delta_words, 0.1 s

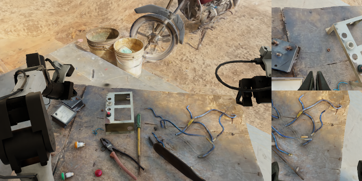R 325 414 412, -3 87 49, 100 2 3, 98. L -244 588 618, 37 74 56, 92 -22 -31, 6. Camera 737, 0 68 73, 100 0 0

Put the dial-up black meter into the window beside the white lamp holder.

R right 0 L left 11 down 7 near 15 tipaway 3 cw 1 tipleft 10 open 33
